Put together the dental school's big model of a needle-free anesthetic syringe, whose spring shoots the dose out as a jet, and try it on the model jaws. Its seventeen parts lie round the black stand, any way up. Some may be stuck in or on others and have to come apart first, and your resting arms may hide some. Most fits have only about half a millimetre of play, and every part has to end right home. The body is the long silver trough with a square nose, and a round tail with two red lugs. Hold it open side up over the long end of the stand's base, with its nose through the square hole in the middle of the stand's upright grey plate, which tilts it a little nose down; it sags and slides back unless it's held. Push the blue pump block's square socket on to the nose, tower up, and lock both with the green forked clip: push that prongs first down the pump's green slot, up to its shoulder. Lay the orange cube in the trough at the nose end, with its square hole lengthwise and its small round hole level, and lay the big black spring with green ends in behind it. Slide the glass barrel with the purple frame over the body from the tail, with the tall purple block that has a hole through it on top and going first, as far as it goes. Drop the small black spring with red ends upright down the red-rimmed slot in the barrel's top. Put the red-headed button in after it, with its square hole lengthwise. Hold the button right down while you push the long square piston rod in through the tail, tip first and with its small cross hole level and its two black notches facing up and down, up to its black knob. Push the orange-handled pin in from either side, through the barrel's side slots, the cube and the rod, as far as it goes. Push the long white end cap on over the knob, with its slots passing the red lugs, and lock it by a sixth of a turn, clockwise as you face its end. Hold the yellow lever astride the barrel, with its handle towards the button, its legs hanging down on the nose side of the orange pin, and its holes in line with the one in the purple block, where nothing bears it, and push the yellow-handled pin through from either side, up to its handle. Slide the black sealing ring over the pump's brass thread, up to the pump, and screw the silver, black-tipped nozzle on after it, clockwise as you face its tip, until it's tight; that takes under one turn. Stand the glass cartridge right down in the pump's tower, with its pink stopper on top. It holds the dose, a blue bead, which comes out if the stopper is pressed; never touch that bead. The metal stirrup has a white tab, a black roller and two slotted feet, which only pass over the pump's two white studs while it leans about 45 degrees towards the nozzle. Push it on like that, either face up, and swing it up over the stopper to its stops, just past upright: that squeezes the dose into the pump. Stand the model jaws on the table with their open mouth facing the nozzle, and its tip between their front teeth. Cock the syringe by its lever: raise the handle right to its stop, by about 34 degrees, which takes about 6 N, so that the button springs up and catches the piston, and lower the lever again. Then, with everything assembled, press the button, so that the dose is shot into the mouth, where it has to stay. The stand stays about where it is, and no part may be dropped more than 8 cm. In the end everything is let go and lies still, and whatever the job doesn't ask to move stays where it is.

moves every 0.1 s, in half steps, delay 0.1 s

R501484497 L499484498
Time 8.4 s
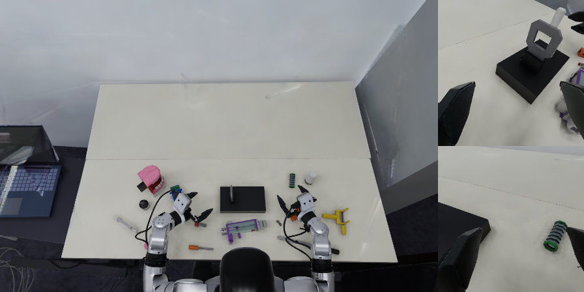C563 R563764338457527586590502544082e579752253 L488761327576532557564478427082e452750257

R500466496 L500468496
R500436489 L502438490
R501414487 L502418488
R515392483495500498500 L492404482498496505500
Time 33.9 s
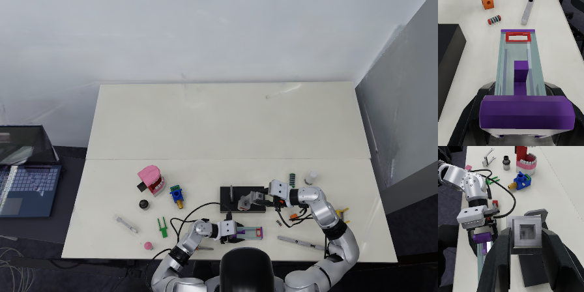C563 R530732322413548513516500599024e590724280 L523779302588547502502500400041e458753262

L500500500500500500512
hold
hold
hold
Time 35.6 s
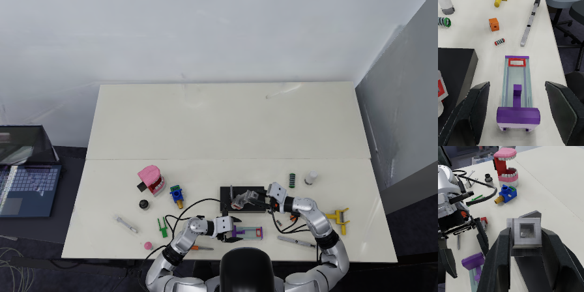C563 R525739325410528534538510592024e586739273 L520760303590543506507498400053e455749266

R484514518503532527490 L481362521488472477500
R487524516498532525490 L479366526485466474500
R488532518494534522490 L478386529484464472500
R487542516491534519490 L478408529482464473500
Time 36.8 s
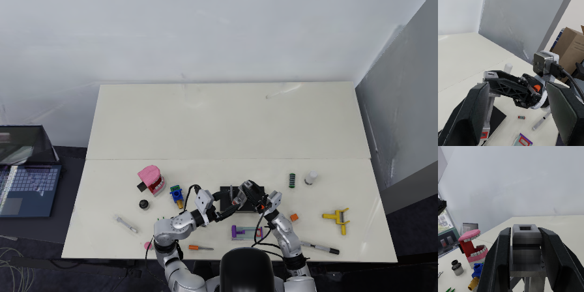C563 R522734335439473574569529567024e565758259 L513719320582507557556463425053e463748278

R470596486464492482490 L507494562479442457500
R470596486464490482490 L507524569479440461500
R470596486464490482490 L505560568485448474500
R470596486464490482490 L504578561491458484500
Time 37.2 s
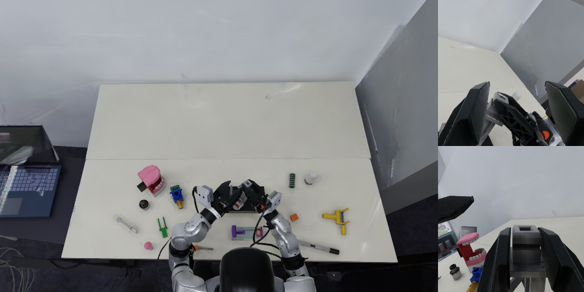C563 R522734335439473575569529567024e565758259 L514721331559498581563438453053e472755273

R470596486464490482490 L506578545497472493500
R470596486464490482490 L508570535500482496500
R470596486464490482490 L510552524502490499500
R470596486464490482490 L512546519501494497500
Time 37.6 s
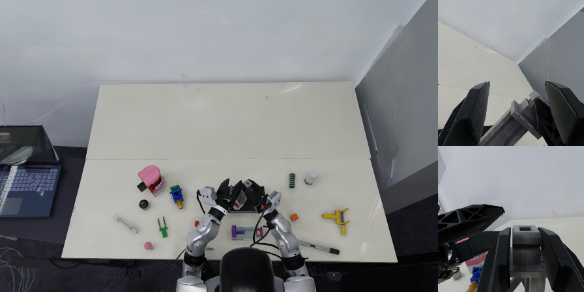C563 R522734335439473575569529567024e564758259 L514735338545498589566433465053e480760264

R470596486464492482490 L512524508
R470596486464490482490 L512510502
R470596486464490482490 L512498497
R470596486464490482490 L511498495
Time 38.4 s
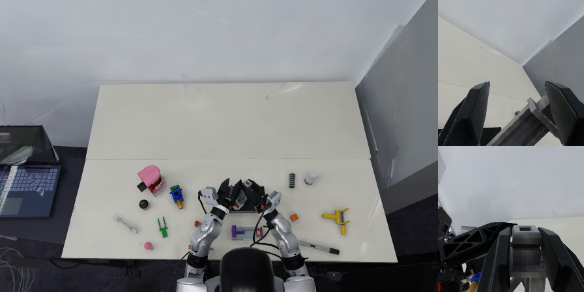C563 R522734335439473575569529567024e564758259 L514738339544498590566433466053e481761262

R470596486464490482490 L507498497
R470596486464490482490 L507498497
R470596486464490482490 L506498498
R470596486464490482490 L506498498
R470596486464490482490 L509488501505502502493
R470596486464490482490 L512478503508502503493
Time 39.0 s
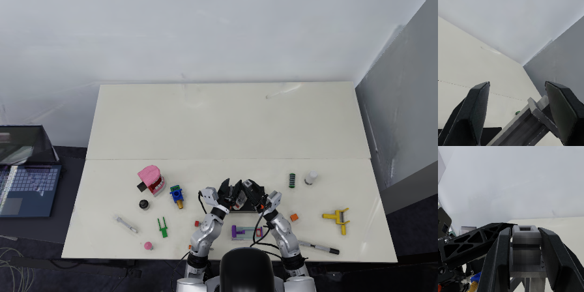C563 R522734335439473575569529567024e565758259 L514738339544498590567433466050e481761262

R470596486464490482490 L511470506510502504500
R470594485464490482490 L509464507512502503500
R466570477474486489490e498502486 L513448505516504502500
R463576474472486490490 L500468511509496505500
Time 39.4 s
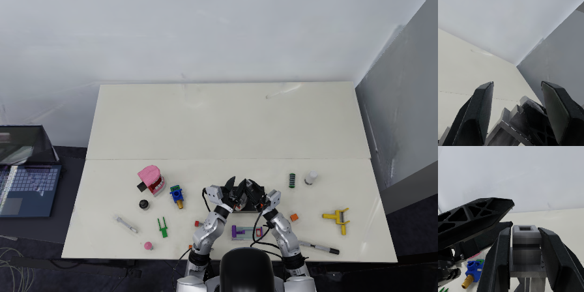C563 R523737337440479577571530564024e565758259 L519732339548492587566438458045e482760265

R466570477474488489490 L502472510509496507500
R466570477474488489490 L500474511509496507500
R467570479474488489490 L501472513509496507500
R467570479472486490490 L501472513509496507500
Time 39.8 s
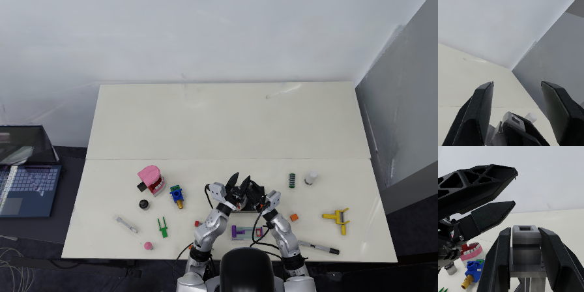C563 R522737337440479577571529564024e565758259 L522726340551488585567443452045e482758269

R467570479472486490490 L500476515508496508500
R469570478472486490490 L501478517507494506500
R469570478473488492490 L501488528504494505500
R469570478473488492490 L500496537501492502500
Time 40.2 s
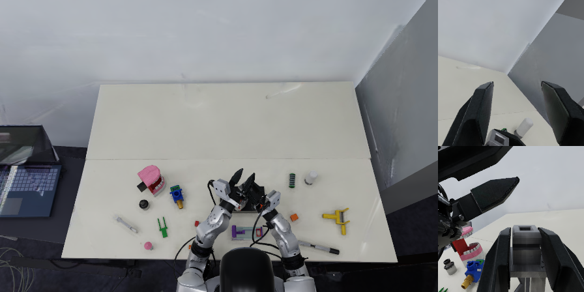C563 R522737337440479577571529564024e565758259 L525722341553485584568448448045e483756274

R467568479472488490490 L499498539498492501500
R467568479474486489490 L498498536498492501500
R467570479474486489490 L492498527498492501500
R467570479472486490490 L488500518500492500500
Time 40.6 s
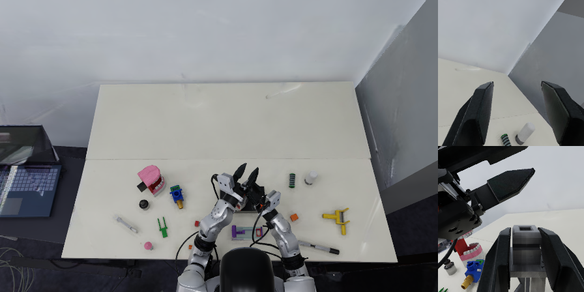C563 R522737337440479577571529564024e564758259 L527721345553486584568448448045e484755277

R467570479472486490490 L486500513500492500500
R469570478473488492490 L485498511502492499500
R469570478473488492490 L485498511500492500500
R469568478472488490490 L485498511499494498500
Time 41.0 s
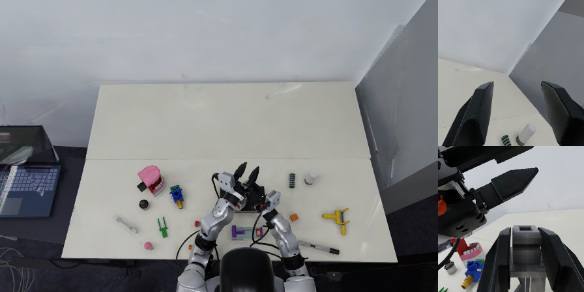C563 R522737337440479577571529564024e564758259 L527721346552485584568448449045e485755277

R467568479472486490490 L484500509499494498500
R467570479472486490490 L490500507
R467570479475486491490 L494500502
R469570478475486491490 L496502502
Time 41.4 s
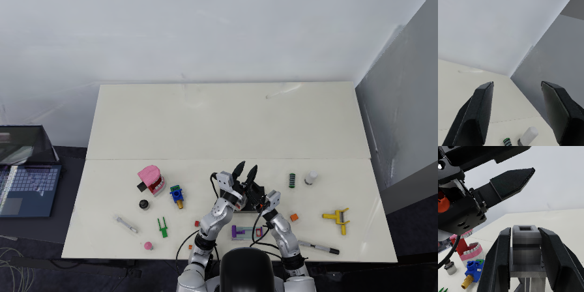C563 R522737337440479577571529564024e564758259 L526721347550485585569448450045e485755277

R469570478472488490490
R469570478472488490490
R469570478472488490490
R469568478472488490490 L499508503497500499500
R469568478472488490490 L500512504497502497500
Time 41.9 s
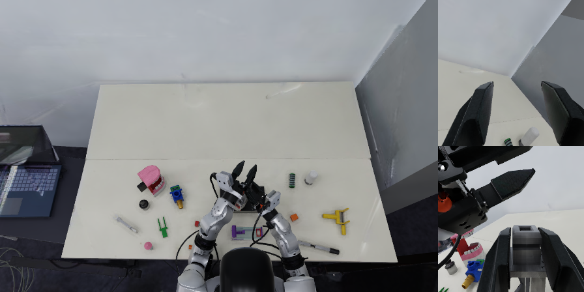C563 R522737337440479577571529564024e564758259 L526721347550485586569447451045e485755277

R468570476472488490490 L500516506495502498500
R469568478475488491490 L502516506496504495500
R469568478475486491490 L502516506496504495500
R469570478473488492490 L502514506496504495500
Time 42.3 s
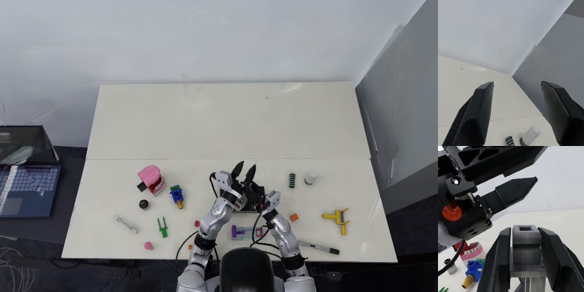C563 R522737336440479577571529564024e564758259 L525724348550487586568445452045e484755276

R469570478472488490490 L503506503
R469570478472488490490
R467570479472488490490 L504498498
R467568479474486489490 L506498498
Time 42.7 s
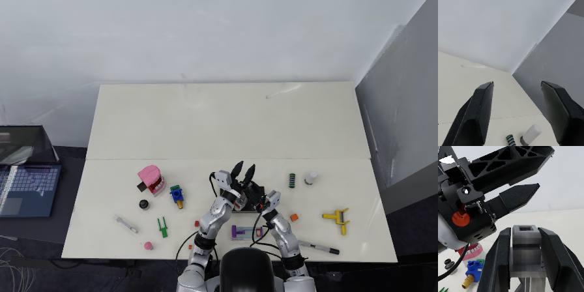C563 R522737336440479577571529564024e564758259 L525725349550488586568444452045e484755276

R467568479474486489490 L506498498
R467570479472488490490 L504498498
R469570478472488490490 L504498498
R469570478472488490490
R467568479475486491490
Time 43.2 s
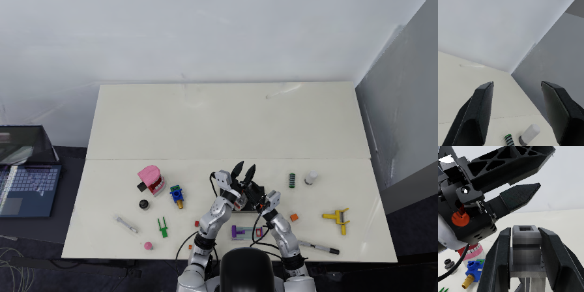C563 R522737336440479577571529564024e564758259 L525725349551487585567443452045e484755276

R469568478475486491490 L502498499500500500460
R469570478472488490490 L502498499500500500460
R469570478472488490490 L500498500500500500468
R469570478472488490490 L500498500500500500488
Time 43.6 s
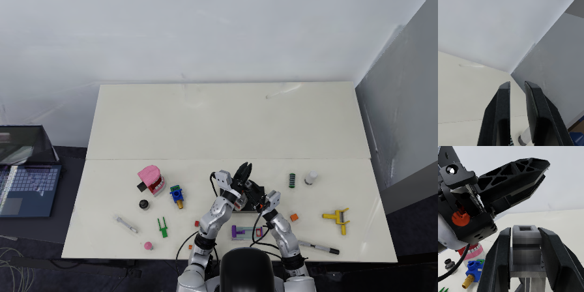C563 R522737336440479577571529564024e564758259 L525725349551487585567443452000e485755276

R469570478472488490490 L500500500
R469568478472488490490
R469570478472488490490
R469568478475488491490
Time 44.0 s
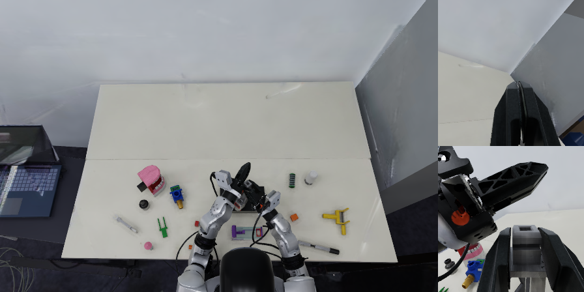C563 R522737336440479577571529564024e564758259 L525725349551487585567443452000e485755276

R469568478475488491490
R469570478473488492490
R470570480472488490490
R467570479472488490490
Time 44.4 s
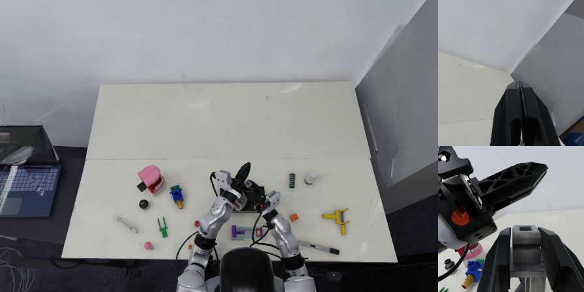C563 R522737336440479577571529564024e564758258 L526725349551487585567443452000e484755276

R467570479472488490490
R467568479474486489490
R467568479474486489490
R467570479472486490490 L487498490500500500540
R470570480472488490490 L474496480500500500540
R469570478472488490490 L464490472500500500535
R469570478472488490490 L460484471500502500515
R473556481477488492490 L467454473502504506505
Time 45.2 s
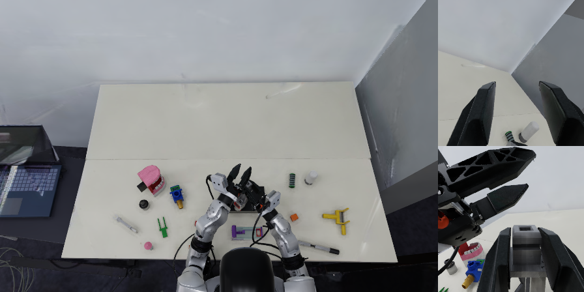C563 R522737336440479577571529564024e564758258 L521724345551487585567443452044e481755276

R478544483480490493490 L472430475504506509500
R484534487482492494490 L480404463510514519500
R489524489485494495490 L482398451515520526500
R492516492488494497490 L492454445511526547500
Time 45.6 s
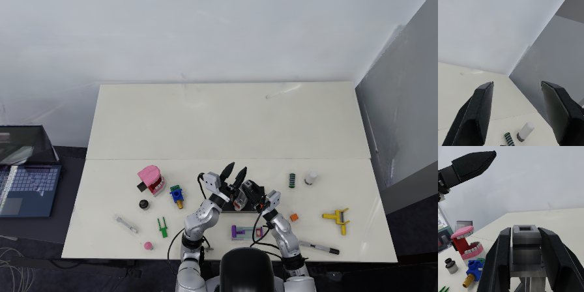C563 R522737336439480577571530564024e565758259 L516707339557486581569455444045e475749282

R495508493492496497490 L504516444504530566500
R498496496497498499490 L511586450494528572500
R501486497500500500490 L514618455488526568500
R502476499503500501490 L509630466486518549500
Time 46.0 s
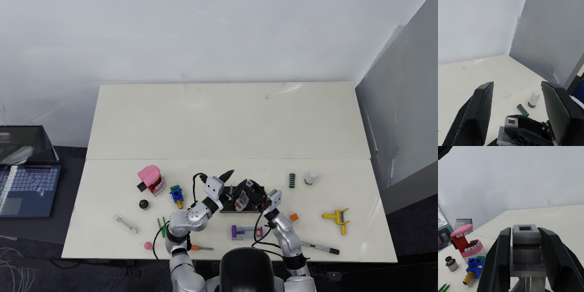C563 R524738337440483578572530562024e565757259 L518716330570512570571483432045e466743286

R500464496506498504490 L506622474490512537500e470528454
R492462492507494506490 L498598490494502522500e470530450
R487466490507494506490 L500576494499502513500
R485474489504492505490 L501560497
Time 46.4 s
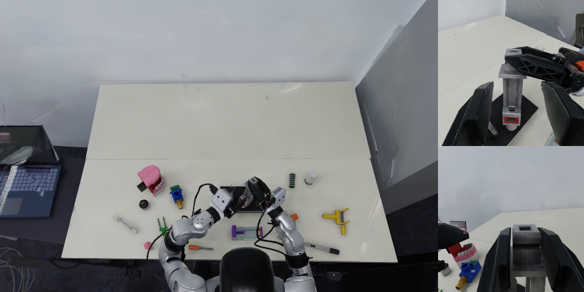C563 R527734339442482580574529560024e566757260 L519736325572530563568491427045e462747279

R485476489504492505490 L494556502502498506500
R484478487503492503490 L493530505
R481484486503492503490 L494508507
R479486487502492504490 L494498507
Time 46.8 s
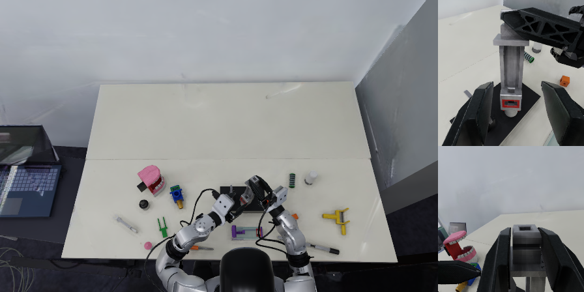C563 R528733339442482580574529560024e567757261 L520743324571531563568492427045e460750273

R479486487502492506490 L492500508
R479486487502492504490 L492498508
R479486487504492505490 L492498508
R483490490503494503490 L492500506
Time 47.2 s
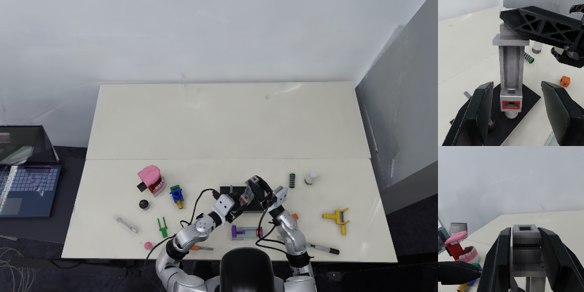C563 R527732338441481579573530562024e567757261 L520743324571531563568493427045e460750273

R489496494 L493500505
R494496496 L496500502
R497498497
hold
